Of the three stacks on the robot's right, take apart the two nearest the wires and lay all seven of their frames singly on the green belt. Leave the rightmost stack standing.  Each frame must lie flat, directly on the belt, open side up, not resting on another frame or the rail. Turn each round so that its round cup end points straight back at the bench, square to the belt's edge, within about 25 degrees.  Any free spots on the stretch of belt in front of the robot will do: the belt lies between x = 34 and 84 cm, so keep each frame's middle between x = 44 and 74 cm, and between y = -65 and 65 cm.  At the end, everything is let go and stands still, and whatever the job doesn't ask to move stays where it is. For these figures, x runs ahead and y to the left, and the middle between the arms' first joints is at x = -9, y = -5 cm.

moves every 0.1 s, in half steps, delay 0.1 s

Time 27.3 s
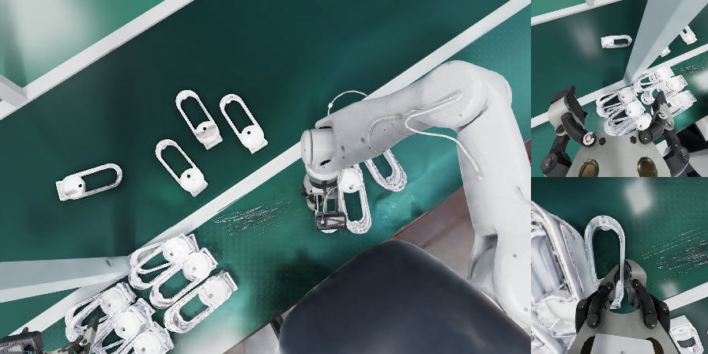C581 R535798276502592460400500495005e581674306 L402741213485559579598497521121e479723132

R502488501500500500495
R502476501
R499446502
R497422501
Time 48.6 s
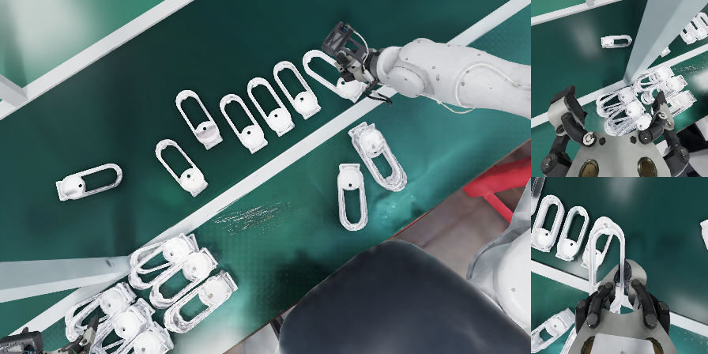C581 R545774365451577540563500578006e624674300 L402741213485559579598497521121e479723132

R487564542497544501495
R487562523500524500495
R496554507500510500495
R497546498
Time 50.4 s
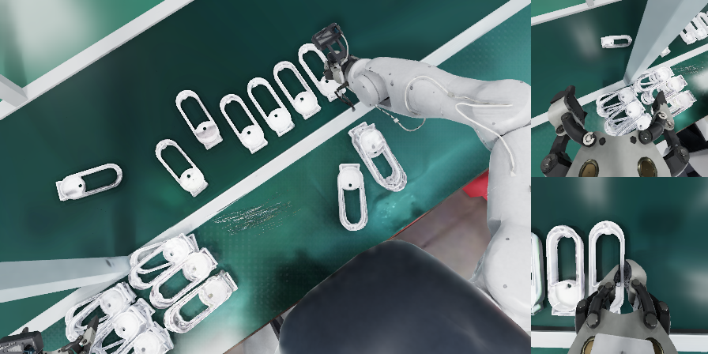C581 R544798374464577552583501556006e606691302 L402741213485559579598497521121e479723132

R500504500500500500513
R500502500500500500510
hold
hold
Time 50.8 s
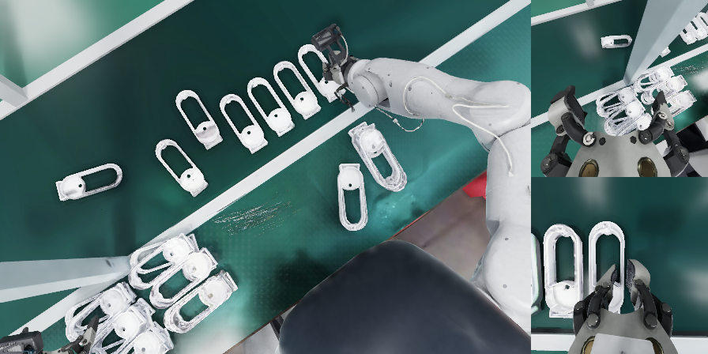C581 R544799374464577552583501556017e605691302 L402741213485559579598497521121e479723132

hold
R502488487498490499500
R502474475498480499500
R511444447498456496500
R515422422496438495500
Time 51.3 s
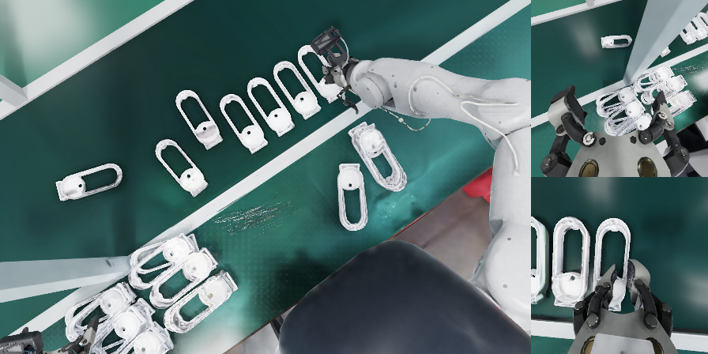C581 R543796369458578546575501566017e610687302 L402741213485559579598497521121e479723132

R525408397496418495510
R526406380497404493510
R530430374498400492516e574464467
R524450375501398491511e548484474
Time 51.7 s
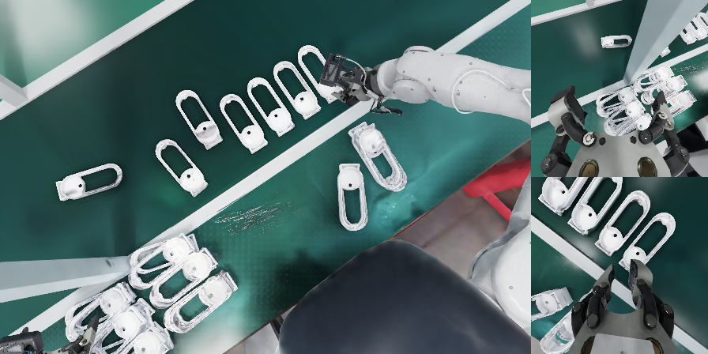C581 R546780345444582511520501598027e625675299 L402741213485559579598497521121e479723132

R523476374503400492516
R519490369504398493511
R520496367504396493516
R518498363504394493511
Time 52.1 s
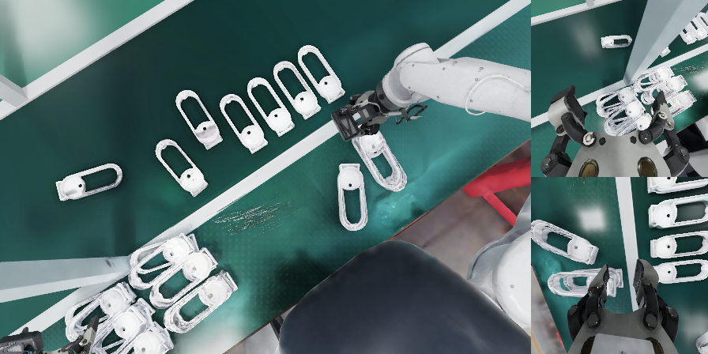C581 R551776317456586473448500585046e629673297 L402741213485559579598497521121e479723132

R515500364506396494516
R515504364508396495511
R513512384507412497516
R510520401504426498511
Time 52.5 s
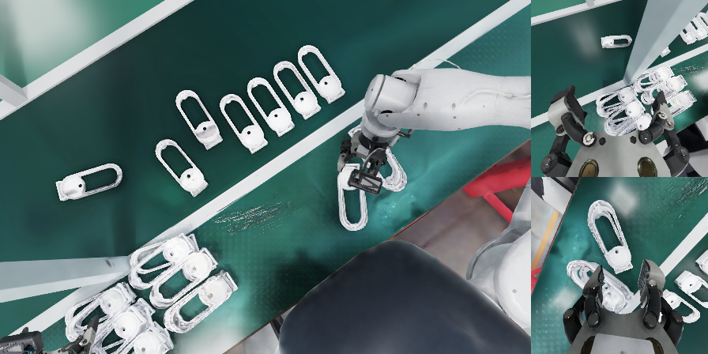C581 R555777291487589456404500528065e624672300 L402741213485559579598497521121e479723132

R507526435503452499507
R503526459500470500500
R505522482500486500500e462484514
R504516493e466478511
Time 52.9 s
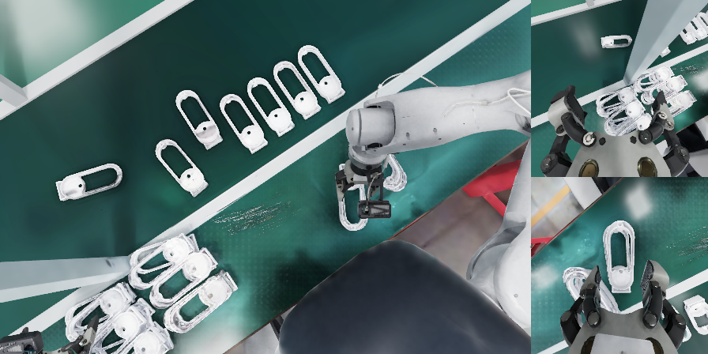C581 R556782279501589455400500498073e616672303 L402741213485559579598497521121e479723132

R505506508
R501502506
hold
hold
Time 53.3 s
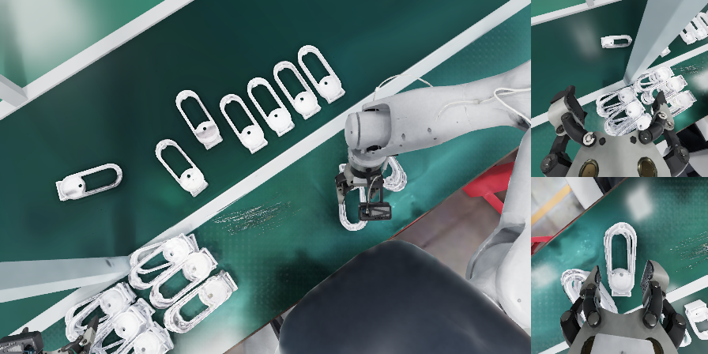C581 R557783279502590456400500496073e612670305 L402741213485559579598497521121e479723132

hold
R499516502500502500500
R499532502
R502546501501502498500
R501552498
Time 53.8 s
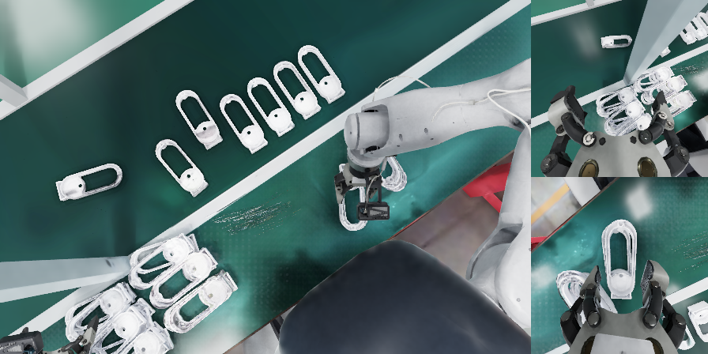C581 R556787279501590456400500498073e610671305 L402741213485559579598497521121e479723132

R501540498e467510507
R501526498e472502506
R503514502501500498492
R501506503500500500492
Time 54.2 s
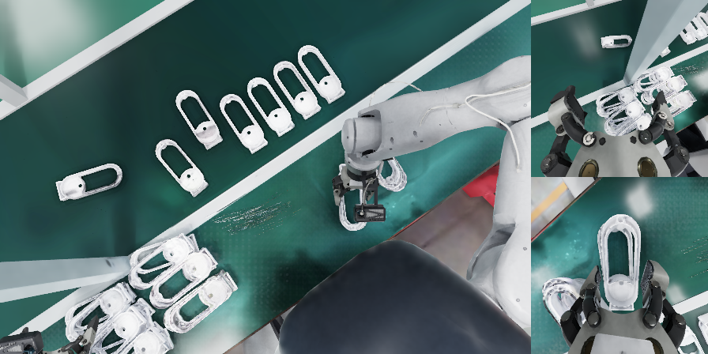C581 R556794279501590456400501498072e605674306 L402741213485559579598497521121e479723132

R503502499500500500484
R503502499500500500484
R503502499500500500484
R503502499500500500484e494494501
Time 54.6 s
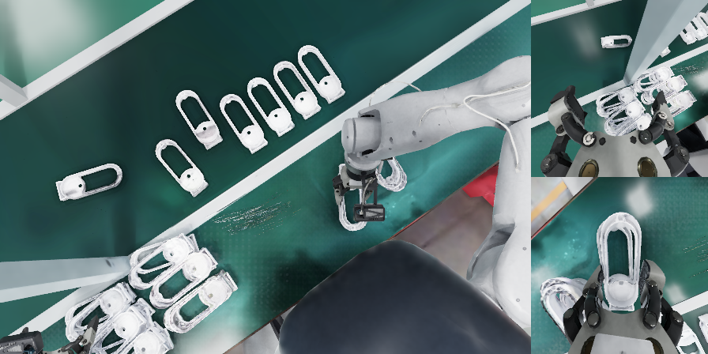C581 R556794279501590456400500498063e605674306 L402741213485559579598497521121e479723132

R501502498500500500492e493494503
R503502499501500498492
R503488499500500500492
R502476501
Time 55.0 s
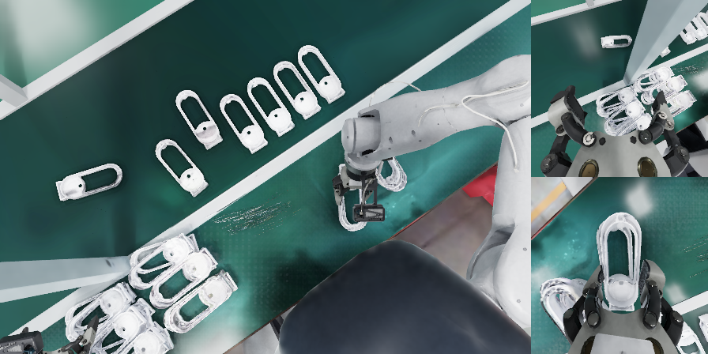C581 R556794279501590456400501499063e605673306 L402741213485559579598497521121e479723132

R499444502
R499422502
R495414516502510501490
R495418530502520501490e540442486
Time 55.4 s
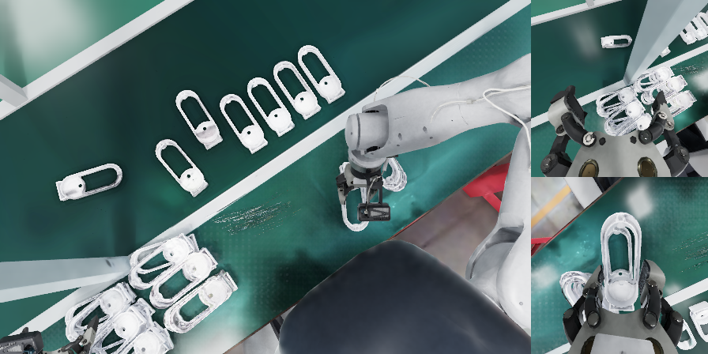C581 R557783279502590456400501499063e610667305 L402741213485559579598497521121e479723132

R493446565501544503490e547458483
R496470593503564502490
R501490627503588499490
R500494643502602501490
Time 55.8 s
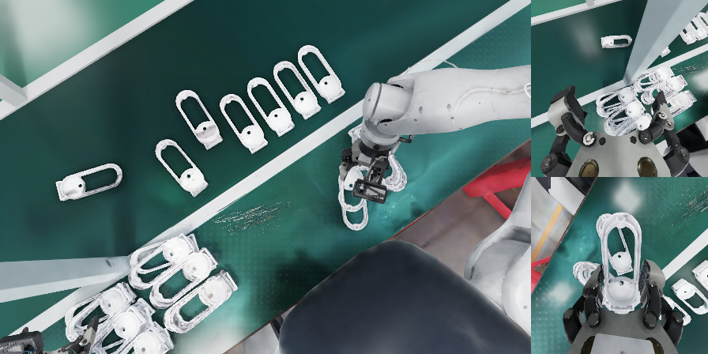C581 R556774292486589458406501535063e620661302 L402741213485559579598497521121e479723132

R503498657502608501490
R505500654502608501490
R506504652502606501490
R507504650500606500490
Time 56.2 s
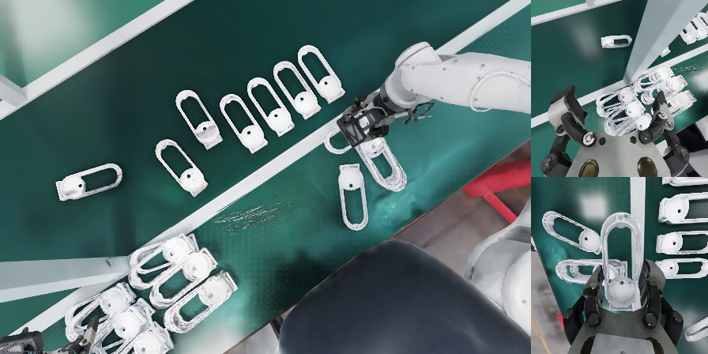C581 R555773323459589480457500590063e628664298 L402741213485559579598497521121e479723132

R508514649500606500490
R504524648500604500490
R504540641498602499490
R503550638501600498490e438556526
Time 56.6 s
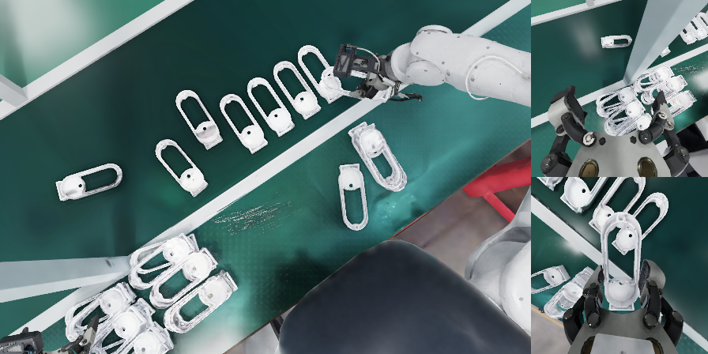C581 R557776354456589515534501594063e624667300 L402741213485559579598497521121e479723132

R500556613501580498490e434566521
R496560586497566501490
R498554554498542499490
R493544529500522500490
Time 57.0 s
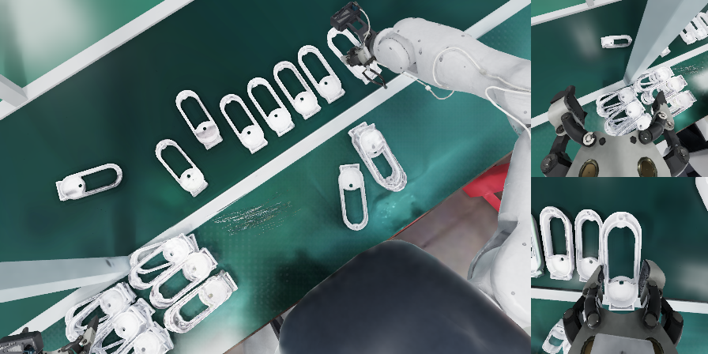C581 R558786376472589536579501561063e611677304 L402741213485559579598497521121e479723132

R498532511500508500490
R498520503
R497508501
R496502499
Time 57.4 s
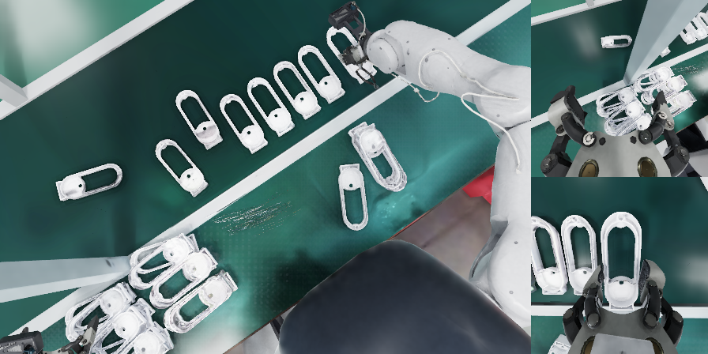C581 R558792379474589538583500556063e606682304 L402741213485559579598497521121e479723132

R496498502
R497498501
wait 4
R499512502
R499524502
R498536499
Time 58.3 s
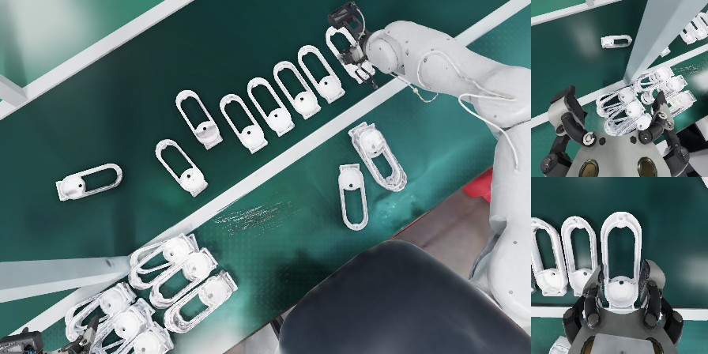C581 R557793379474589538583501556063e605684304 L402741213485559579598497521121e479723132

R499540497
R499532497
R499522497
R498510499500502500514
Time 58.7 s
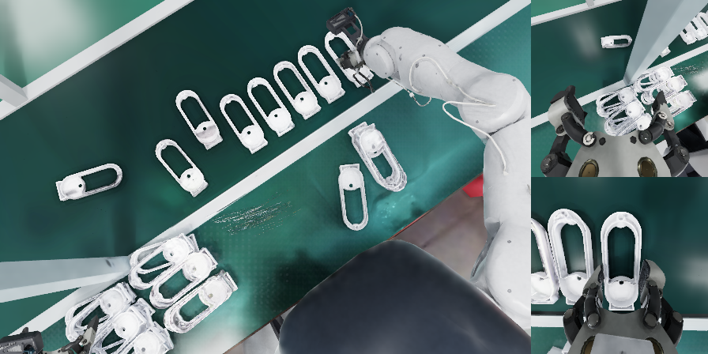C581 R557799379474589538583501556063e601688304 L402741213485559579598497521121e479723132

R500506500500502500511
R499502502500500500507
hold
hold
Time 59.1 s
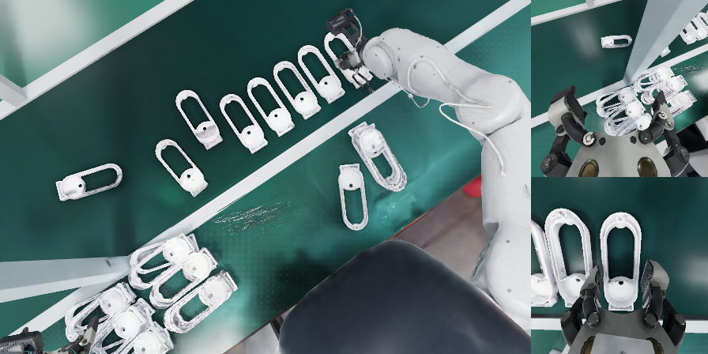C581 R557800379474589538583501556073e601689303 L402741213485559579598497521121e479723132

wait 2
R501488498
R501476498
R499444490502490501500
R500420478502480501500
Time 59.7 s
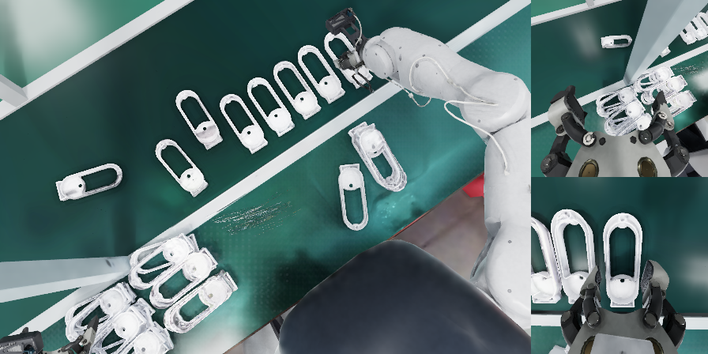C581 R557797378474589537582501557073e604686304 L402741213485559579598497521121e479723132

R499406447503458502493
R498404422505438503493
R498428386503416507489
R497448369502404508492e588480460
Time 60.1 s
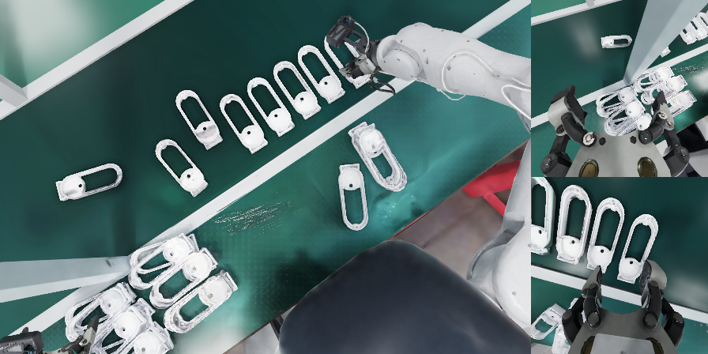C581 R555781364460588526555500583066e618673302 L402741213485559579598497521121e479723132

R499476359500400507488e565500466
R495490361499400509492
R496500356497398508489
R497500355496396507492
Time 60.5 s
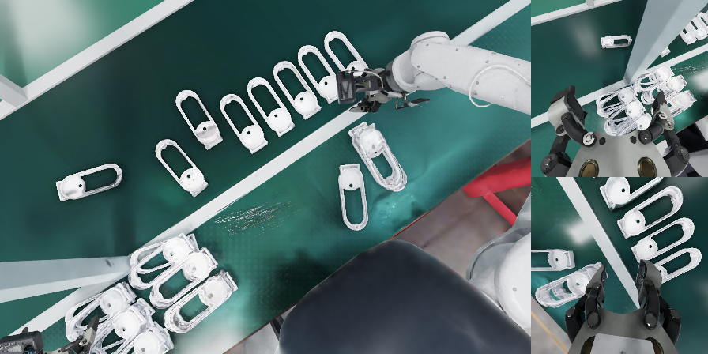C581 R554776335449585491483500599052e629671297 L402741213485559579598497521121e479723132

R494500355497396505488
R490500355495394504492
R491506353492394505488
R493512354491394503492e420502534
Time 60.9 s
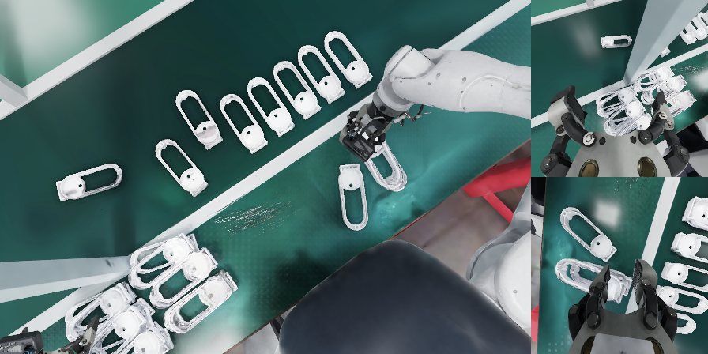C581 R553777306467583455420500559039e623671300 L402741213485559579598497521121e479723132

R494524370493406500490
R493534386493418500494
R498538420496444499500
R498534444497464498500
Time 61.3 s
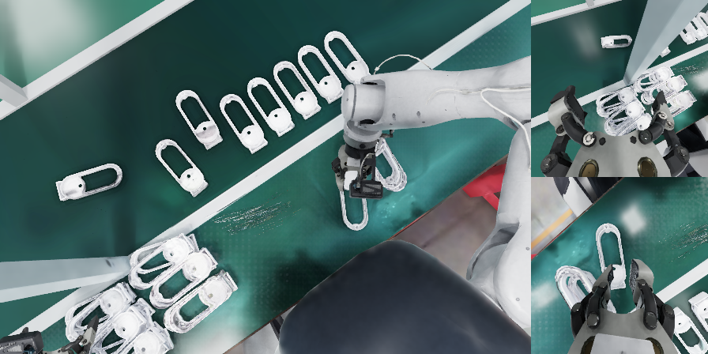C581 R552782282499581441400500502028e607672306 L402741213485559579598497521121e479723132

R503524473498482499500e455504507
R502516489498494499500e469496504
R504508505
R499502504
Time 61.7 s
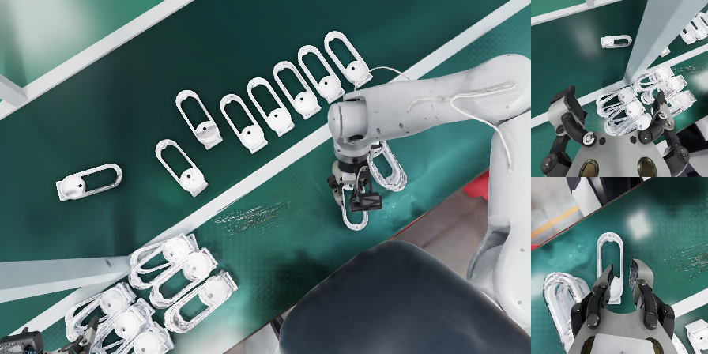C581 R552786277506580440400501490028e599674307 L402741213485559579598497521121e479723132

hold
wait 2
R501516503
R499532502500502500500
R501546498
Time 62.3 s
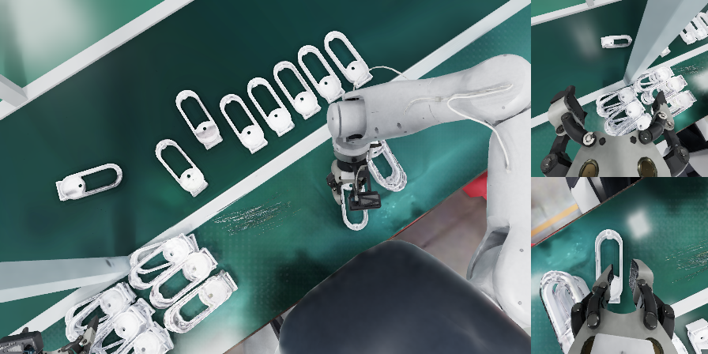C581 R552788278506580440400501491028e598675307 L402741213485559579598497521121e479723132

R501550498
R501540498
R501526496
R499512497500500500492
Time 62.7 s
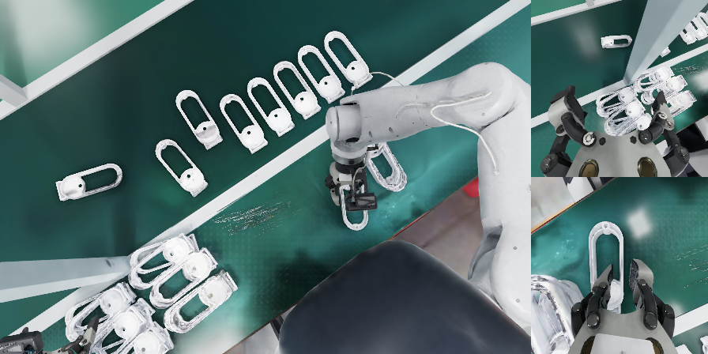C581 R552796278506580440400501491028e594680306 L402741213485559579598497521121e479723132

R499506497500500500492
R499502497500500500484
R499502497500500500486
R500500500500500500489
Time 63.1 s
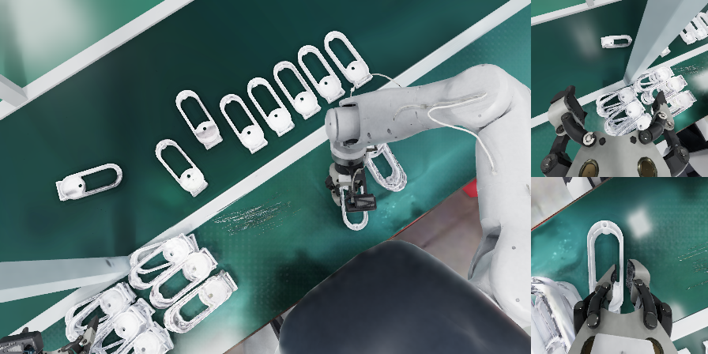C581 R552797278506580440400501491013e594681306 L402741213485559579598497521121e479723132

R501500498500500500492
R501500498500500500494
R501500498500500500495
R500500500500500500495
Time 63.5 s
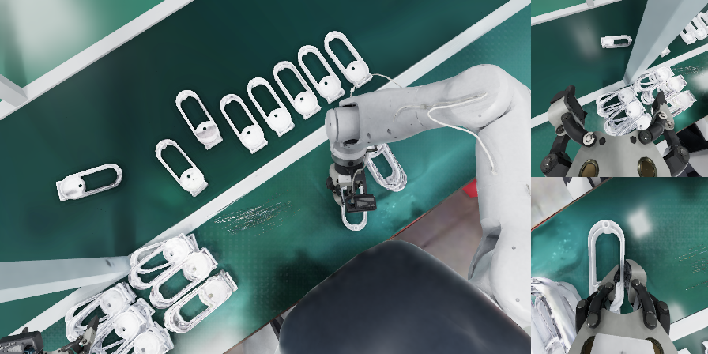C581 R552797277506580440400501491006e594680306 L402741213485559579598497521121e479723132

hold
R500488500
R500474500
R498444503
R498422503
R497410508501504503495
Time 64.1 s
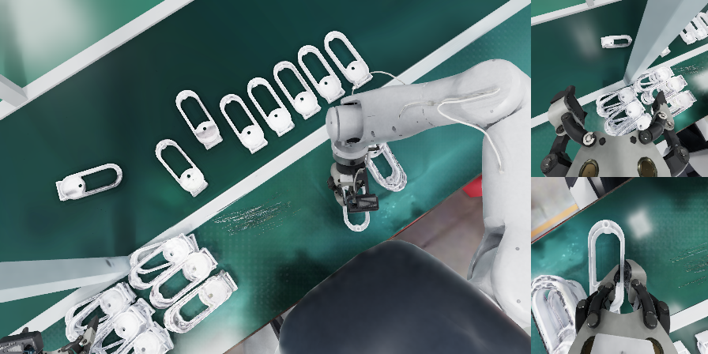C581 R552790277507580440400502491006e597676307 L402741213485559579598497521121e479723132

R500408512501506503495
R506426535502522501495
R511444557502538501495e560456489
R523472596502564501495e576474478
